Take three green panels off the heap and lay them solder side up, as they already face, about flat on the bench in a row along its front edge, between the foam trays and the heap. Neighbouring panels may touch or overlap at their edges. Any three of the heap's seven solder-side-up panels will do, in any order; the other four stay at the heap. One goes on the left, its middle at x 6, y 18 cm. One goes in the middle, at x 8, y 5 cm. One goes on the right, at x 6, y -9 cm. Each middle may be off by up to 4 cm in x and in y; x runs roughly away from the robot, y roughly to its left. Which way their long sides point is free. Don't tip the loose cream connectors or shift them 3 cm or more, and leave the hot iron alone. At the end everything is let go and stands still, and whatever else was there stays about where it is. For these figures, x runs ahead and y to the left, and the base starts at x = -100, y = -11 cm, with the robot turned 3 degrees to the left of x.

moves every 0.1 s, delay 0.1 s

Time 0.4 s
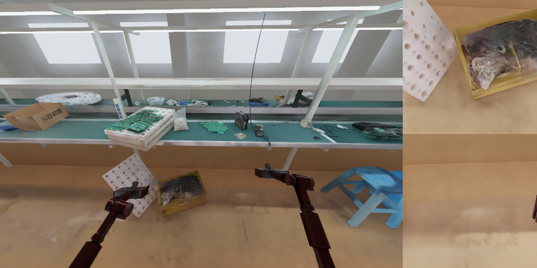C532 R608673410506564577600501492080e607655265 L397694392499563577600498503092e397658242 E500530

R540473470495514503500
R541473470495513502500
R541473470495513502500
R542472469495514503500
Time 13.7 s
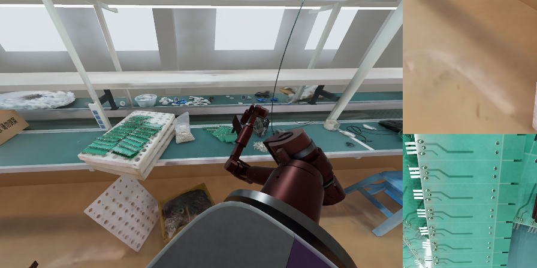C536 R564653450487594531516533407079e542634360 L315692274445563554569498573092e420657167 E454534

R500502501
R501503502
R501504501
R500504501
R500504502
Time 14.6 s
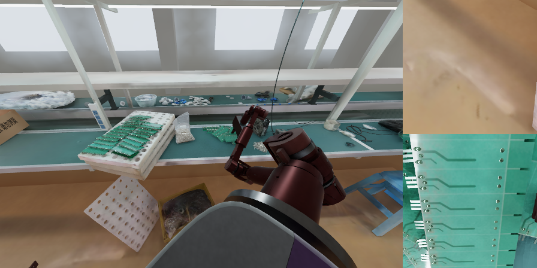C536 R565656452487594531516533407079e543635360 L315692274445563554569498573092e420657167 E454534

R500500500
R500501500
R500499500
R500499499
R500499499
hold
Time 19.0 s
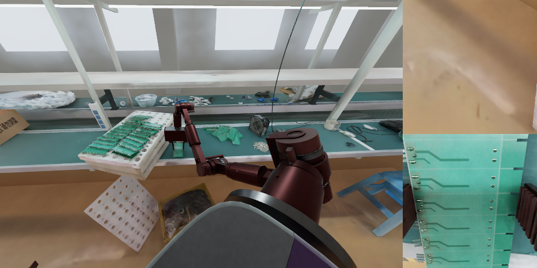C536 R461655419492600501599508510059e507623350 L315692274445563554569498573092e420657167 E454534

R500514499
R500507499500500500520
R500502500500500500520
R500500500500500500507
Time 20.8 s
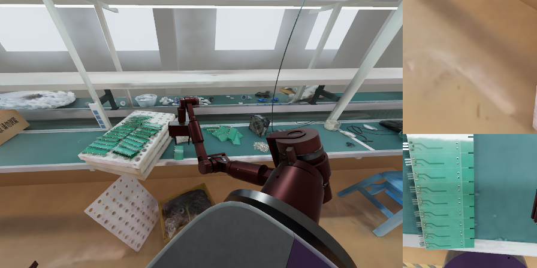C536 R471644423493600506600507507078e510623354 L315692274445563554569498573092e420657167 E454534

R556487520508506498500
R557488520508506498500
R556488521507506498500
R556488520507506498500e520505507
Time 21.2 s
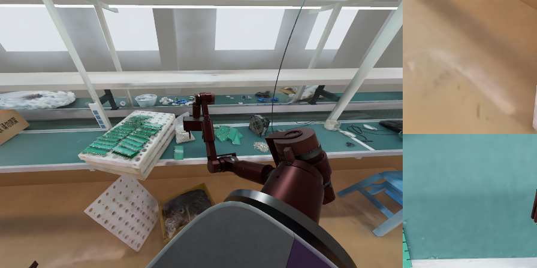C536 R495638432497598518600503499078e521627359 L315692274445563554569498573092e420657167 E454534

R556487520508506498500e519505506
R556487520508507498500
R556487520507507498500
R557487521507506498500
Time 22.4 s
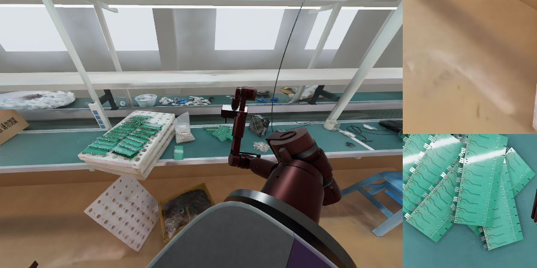C536 R558624456511589545597501475078e548629368 L315692274445563554569498573092e420657167 E454534

R503499501
hold
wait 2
R503511503495502504500
R504521506491503508500
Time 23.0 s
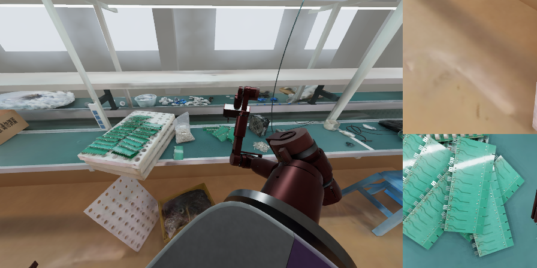C536 R561624457511589544596501474078e550628369 L315692274445563554569498573092e420657167 E454534

R505528508487504511500
R507532510484505513500
R506535510486505512500
R504535509488505511500
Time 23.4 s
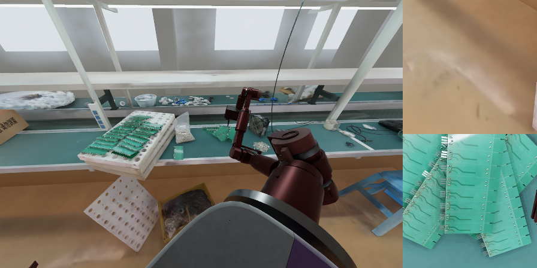C536 R563637461498597525594511467078e550623374 L315692274445563554569498573092e420657167 E454534

R502531507492503506500
R500525505497501503500
R499520503
R499515502
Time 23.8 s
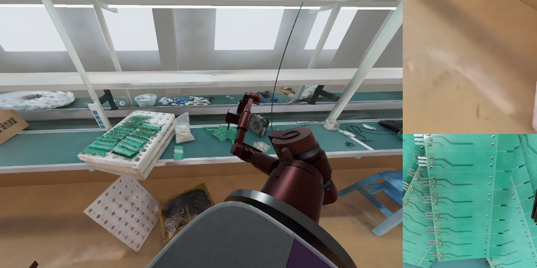C536 R564649464491598516591515462078e552621376 L315692274445563554569498573092e420657167 E454534

R499508501
hold
hold
hold
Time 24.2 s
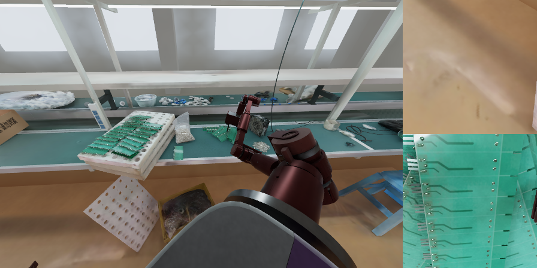C536 R563652464490598516591515462078e552622375 L315692274445563554569498573092e420657167 E454534

R500501500
R500504501
R500505501
R500503500
R500503500
R500504500499500499500
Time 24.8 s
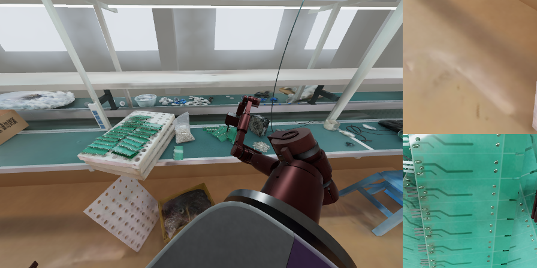C536 R563653465490598516591515462078e552622375 L315692274445563554569498573092e420657167 E454534

R500505500
R500503501
R500504500
R500505500
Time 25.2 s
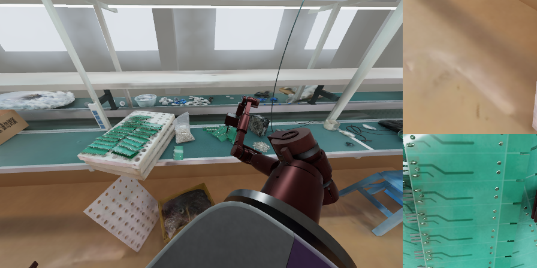C536 R563655465491598515591514462078e552623375 L315692274445563554569498573092e420657167 E454534

R500505500
R500503500
hold
hold
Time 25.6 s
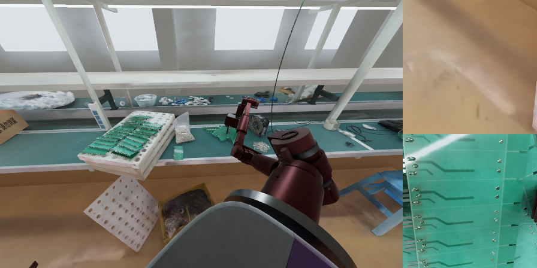C536 R563656465491598515591514462078e552623374 L315692274445563554569498573092e420657167 E454534

hold
hold
hold
R500500500500501500473
R500500500500501500473
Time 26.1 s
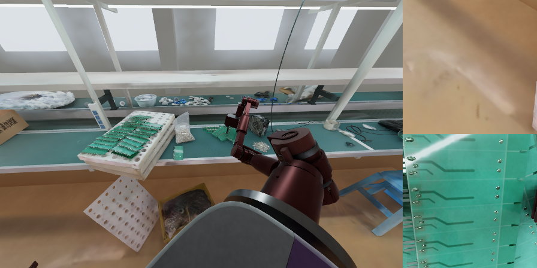C536 R564656465492598515591514461070e552623374 L315692274445563554569498573092e420657167 E454534

R501500500500500500490
R500500500500500500493
R500500500500500500493
R500500500500500500493
R500493500
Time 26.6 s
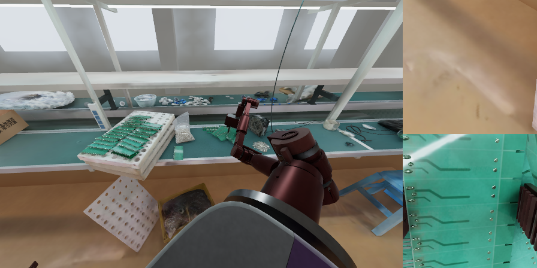C536 R563656465492598515591514461059e552623375 L315692274445563554569498573092e420657167 E454534

R501486499
R501480499
R501476499
R501486499
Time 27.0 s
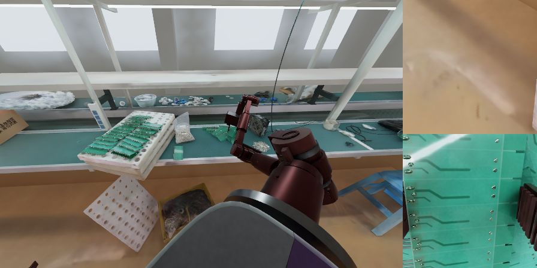C536 R563651464491598515591514461059e551621376 L315692274445563554569498573092e420657167 E454534

R501496500
hold
hold
R492493495
R483485490500499499490
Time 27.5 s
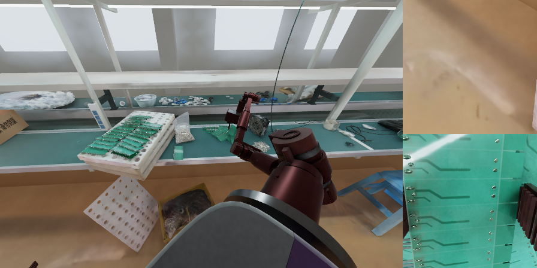C536 R563647464491598515591514461059e551620377 L315692274445563554569498573092e420657167 E454534

R470489483499495498490
R460495478499492497490
R454500474500490495490
R451502473500489495490
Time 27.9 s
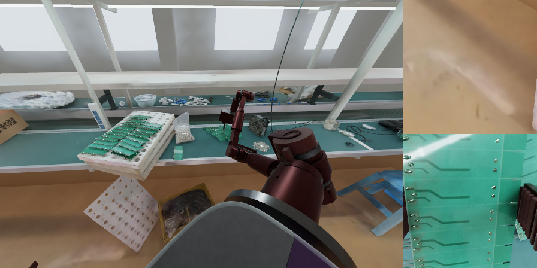C536 R549643456493599514594511469059e544622373 L315692274445563554569498573092e420657167 E454534

R450504472499489495490
R450504472499489495490
R451504472499489495490
R450503472499489495490
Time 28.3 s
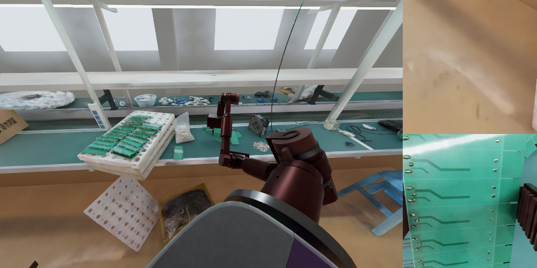C536 R528645444499599512599503485059e533628365 L315692274445563554569498573092e420657167 E454534

R450503472499489495490e469504479
R451503472500489495490e468503477
R451504472500489495490
R451506472499489496490
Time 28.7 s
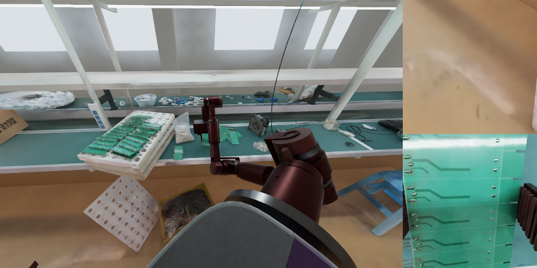C536 R507646431505599512600495501059e522630356 L315692274445563554569498573092e420657167 E454534

R462514479499492497490
R472523485499494497490
R486526492500497498490e492508480
R497525498e496508483
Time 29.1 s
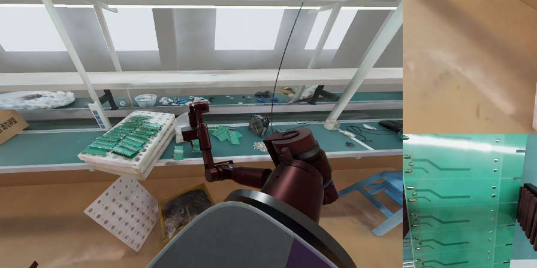C536 R492653423508599512599490512059e516632348 L314692274445563554569498573092e420657167 E454534

R499519498
R500512499
R501506500500500500520
R501502500500500500520
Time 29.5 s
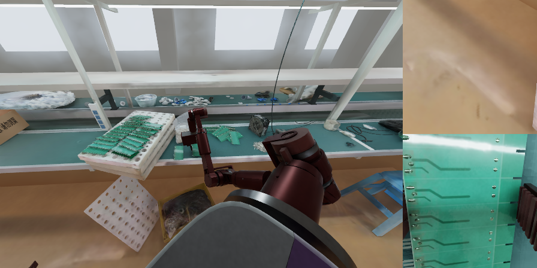C536 R492660423509599512599490513065e516634344 L315692274445563554569498573092e420657167 E454534

R501500501500500500507
hold
hold
hold
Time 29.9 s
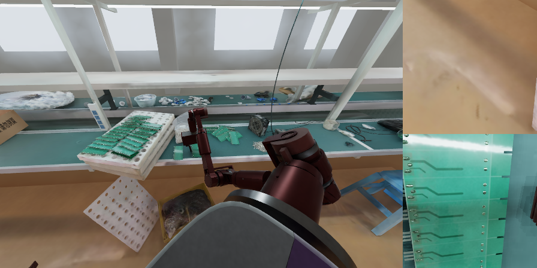C536 R492660423509599512599490513077e516634344 L315692274445563554569498573092e420657167 E454534

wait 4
R500490500
R500479500
R508469503501500500500
R515463506502501501500
R533469513505502502500
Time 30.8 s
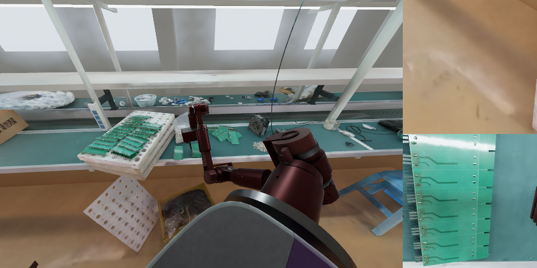C536 R494651423508599512599490513077e516632347 L314692274445563554569498573092e420657167 E454534

R548477519508501502500e514503508
R554482520508502502500e516504507
R554485520507503503500
R554485520508502503500
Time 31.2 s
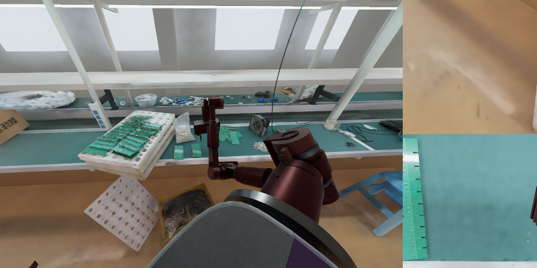C536 R513641431505597522599493510077e521632352 L314692274445563554569498573092e420657167 E454534

R555485520508502503500
R555485520508502503500
R556484520508502502500e519498512
R554485519507502502500e517497512
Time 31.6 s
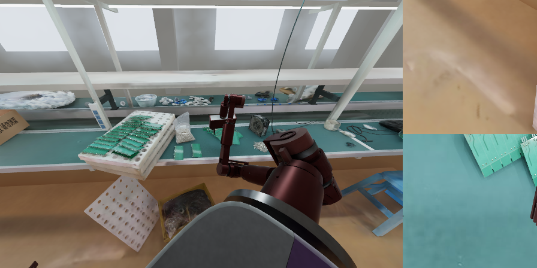C536 R537634440501594534600496508077e533633358 L315692274445563554569498573092e420657167 E454534

R552485519507502503500
R546487517507502503500
R540489514506502502500
R532491511505501501500
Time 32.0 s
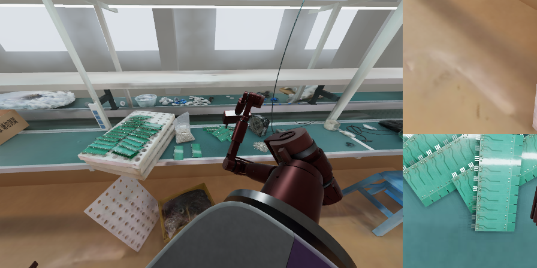C536 R557628448498590544600500505077e541632363 L315692274445563554569498573092e420657167 E454534

R527492510504501501500
R514496505
R504499501
hold
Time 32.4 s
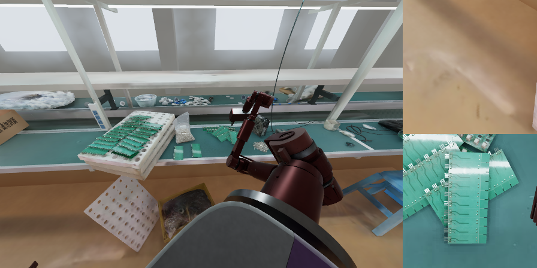C536 R567626451498588548600501503077e545631365 L315692274445563554569498573092e420657167 E454534

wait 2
R500510500495500501500
R500521501489500502500
R501531501485501503500
R501537501483501503500
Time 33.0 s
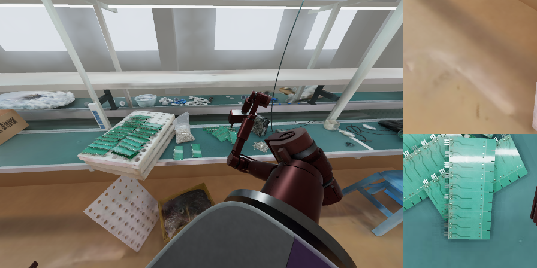C536 R566632451496593538600503504077e546630367 L314692274445563554569498573092e420657167 E454534

R500537502485500503500
R500535502487500502500
R500531502492500501500
R499525504
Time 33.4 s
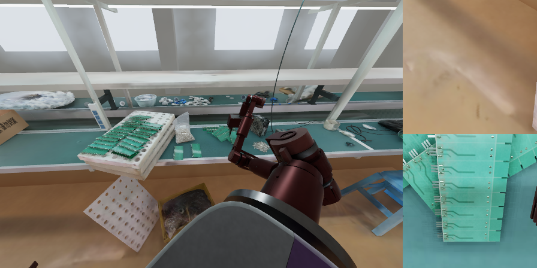C536 R566648452493598517600507503077e548628370 L314692274445563554569498573092e420657167 E454534

R499520503
R499515502
R500507501
R500502500
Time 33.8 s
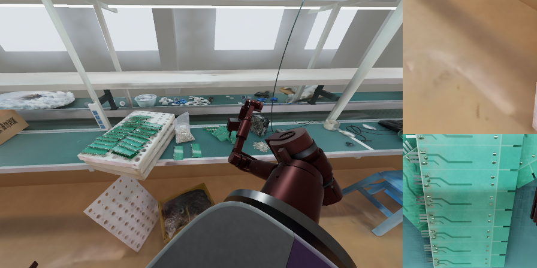C536 R566655453493598517600507502077e548629368 L314692274445563554569498573092e420657167 E454534

hold
hold
R500502500
R500504500
R500504501
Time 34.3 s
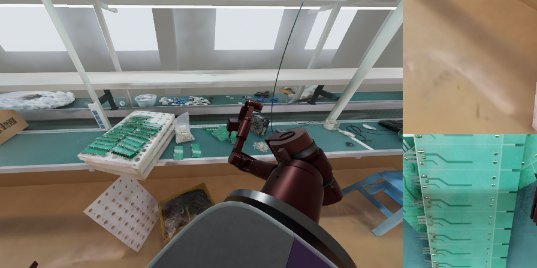C536 R566656453493598517600507502077e548629368 L314692274445563554569498573092e420657167 E454534

R500504501499501500500
R500505500
R500504500
R500504501
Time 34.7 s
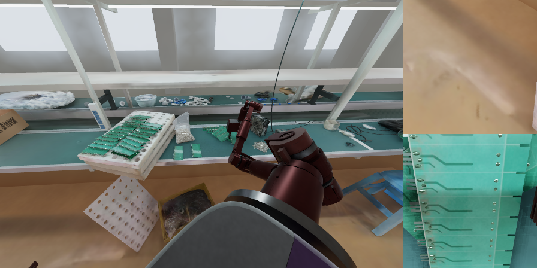C536 R566658454493598516600507502077e548630367 L314692274445563554569498573092e420657167 E454534

R500505501
R500505500
R500502500
hold
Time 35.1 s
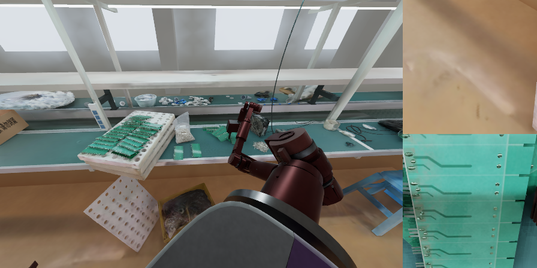C536 R566659454493598516600507502077e548630367 L314692274445563554569498573092e420657167 E454534

hold
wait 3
R500500500500500500474
R500500500500500500474
R501500500500500500491
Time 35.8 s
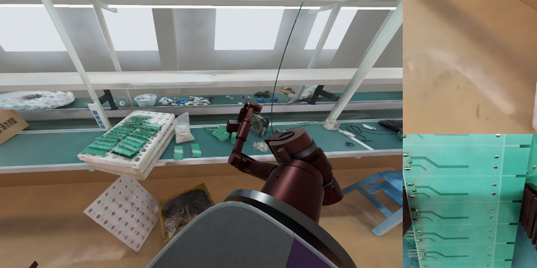C536 R565659454492598516600507502060e548630367 L314692274445563554569498573092e420657167 E454534

R500500500500500500492
R500500500500500500492
R500500500500500500493
R500493499
R501486499
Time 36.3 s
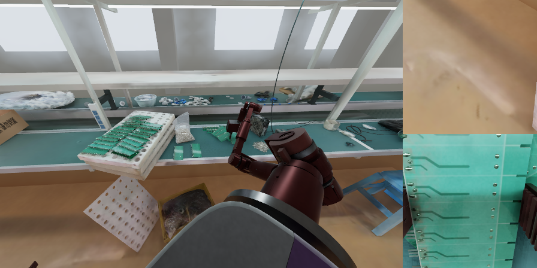C536 R565659454492598516600507502059e548630367 L314692274445563554569498573092e420657167 E454534

R501480498
R501476498
R500486500
R500496501
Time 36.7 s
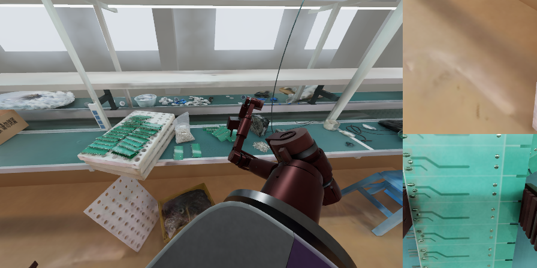C536 R566651453492598516600507501059e548628370 L314692274445563554569498573092e420657167 E454534

hold
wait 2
R490492493
R481485487
R468489478498498500490
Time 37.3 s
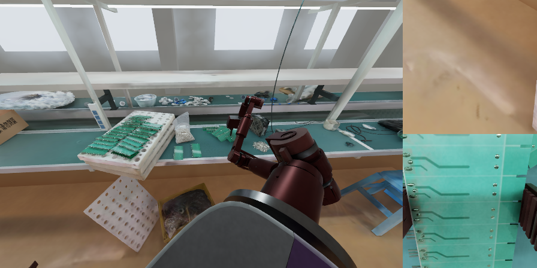C536 R564648451493599516600507501059e546627369 L314692274445563554569498573092e420657167 E454534

R458495472496497499490
R452499468495496499490
R449502466495496500490
R450503466495496500490
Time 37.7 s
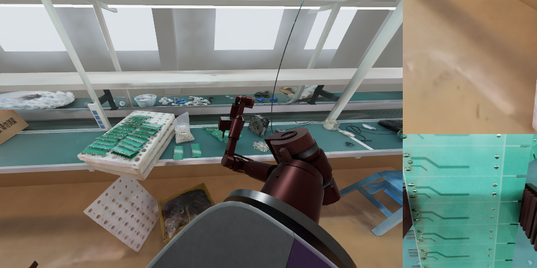C536 R546646439493599509600506505059e537630364 L314692274445563554569498573092e420657167 E454534

R451504466496496499490e463503477
R459513472497497499490e466504474
R466521477496497500490
R481526487
